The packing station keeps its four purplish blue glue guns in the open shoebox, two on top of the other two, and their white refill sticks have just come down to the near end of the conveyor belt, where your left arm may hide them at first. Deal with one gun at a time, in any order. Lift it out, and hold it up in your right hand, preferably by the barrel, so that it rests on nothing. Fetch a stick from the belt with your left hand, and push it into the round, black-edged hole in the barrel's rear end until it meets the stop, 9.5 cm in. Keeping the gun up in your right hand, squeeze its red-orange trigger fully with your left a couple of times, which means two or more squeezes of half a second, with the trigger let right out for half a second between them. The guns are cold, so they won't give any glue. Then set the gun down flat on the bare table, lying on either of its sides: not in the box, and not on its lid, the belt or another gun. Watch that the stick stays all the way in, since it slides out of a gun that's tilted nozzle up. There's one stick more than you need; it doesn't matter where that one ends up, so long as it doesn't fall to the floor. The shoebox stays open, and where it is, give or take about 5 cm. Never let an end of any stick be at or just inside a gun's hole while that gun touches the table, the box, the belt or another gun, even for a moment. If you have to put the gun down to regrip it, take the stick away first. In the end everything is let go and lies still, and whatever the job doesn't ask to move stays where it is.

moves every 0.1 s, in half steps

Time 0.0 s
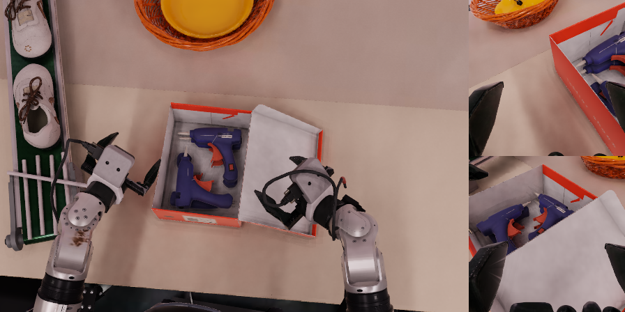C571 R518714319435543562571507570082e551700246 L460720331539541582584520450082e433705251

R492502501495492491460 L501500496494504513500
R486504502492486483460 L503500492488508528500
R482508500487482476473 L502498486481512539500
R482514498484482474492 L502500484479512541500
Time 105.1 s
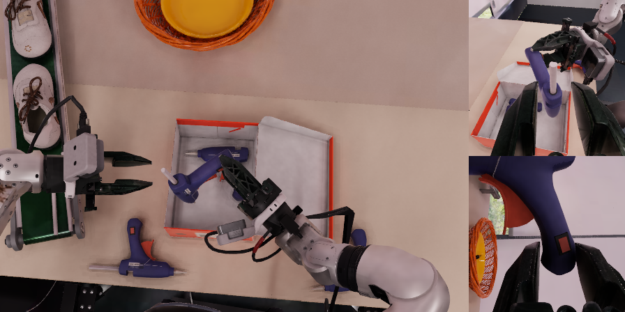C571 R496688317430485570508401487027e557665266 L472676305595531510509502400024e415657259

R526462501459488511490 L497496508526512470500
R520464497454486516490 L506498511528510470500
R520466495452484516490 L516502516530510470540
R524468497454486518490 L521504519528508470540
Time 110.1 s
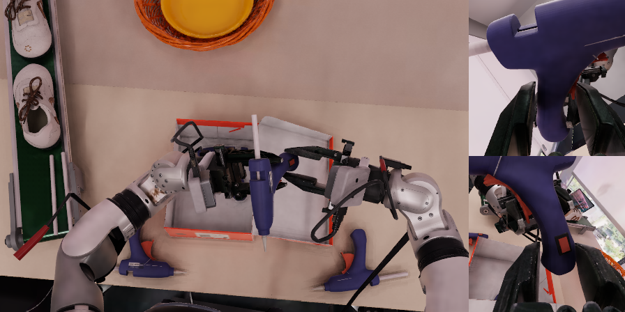C571 R518673311406516531521453586027e564655256 L519669304588454487521561423029e449688282

L498500500500500500472
L498500500500500500473
L498500500500500500473
hold
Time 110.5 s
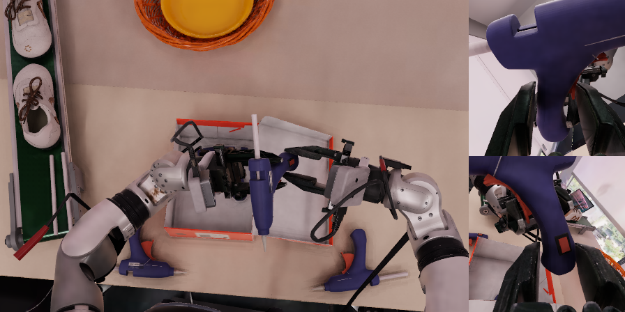C571 R518673311406516531521453586027e564655256 L519669304588454487520561423028e449688282

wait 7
L500498500500500500540
L500498500500500500540
L500498502500500498538
L501500504500498500517
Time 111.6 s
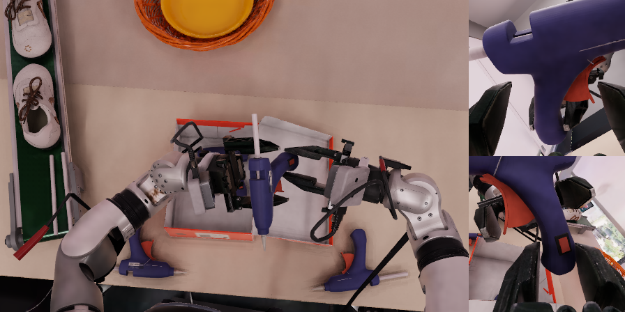C571 R518674311406516532521454586027e564655256 L519669304588454486520562424070e449688282

L501500506
L501500504
hold
hold
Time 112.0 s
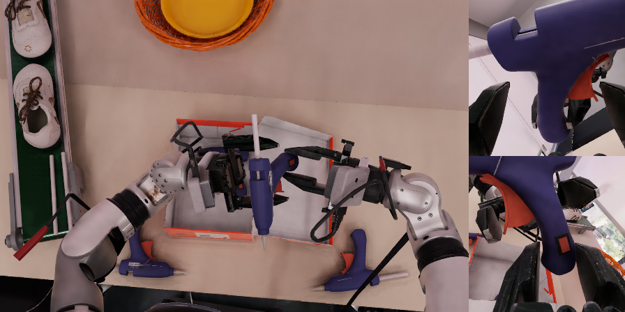C571 R518674311406516531521454586027e564655256 L518669304588454487520561424071e449688282

hold
hold
hold
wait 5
L500500500500500500460
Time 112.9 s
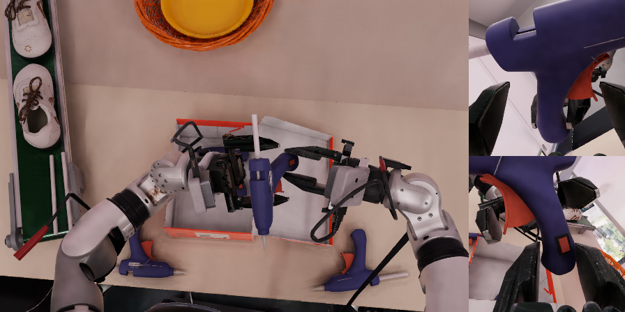C571 R518674311406516531521454586027e564655256 L519669304588455487520562424065e449688282

L500500500500500500460
L498498500498500498460
L498498502498500498462
L498500500500500498472
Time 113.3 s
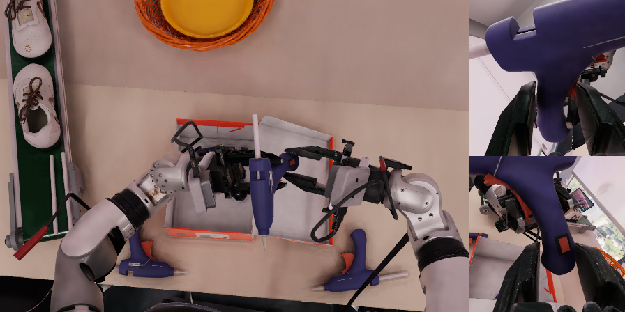C571 R518674311406516531521454586027e564655256 L519669304588455487520561424028e449688282

L498500500500500498473
L500500500500500498473
L500500500
hold
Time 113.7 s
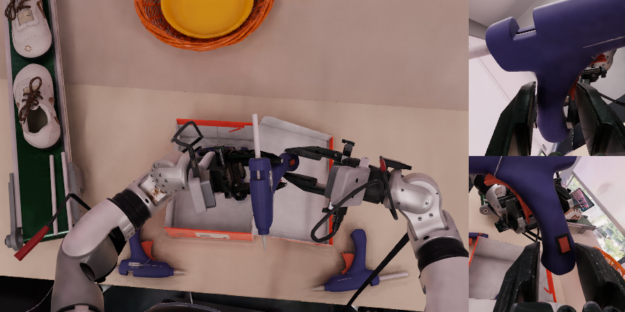C571 R518674311406516531521454586027e564655256 L519669304588454487520561424028e449688282

hold
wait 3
L500500500500500500540
L500500500500500500540
L500500500500500502538
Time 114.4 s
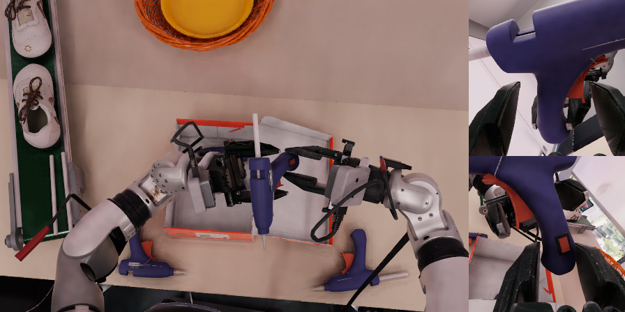C571 R518674311407516532521454586027e564655256 L519669304588454487521561424061e449688282

L500502500500500502518
hold
hold
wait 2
L478512503
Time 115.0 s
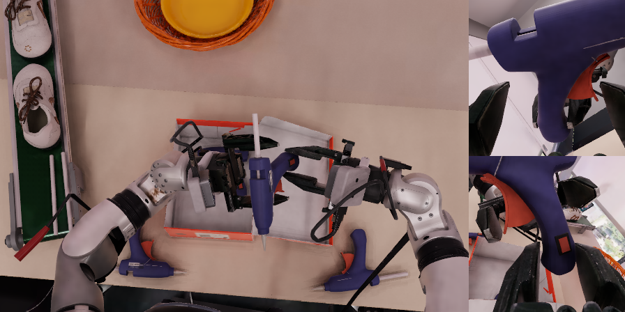C571 R518674311407516532521454586027e564655256 L518669304588454487520561424072e449688282

L456524506
L435532511
L427534514
L441526512
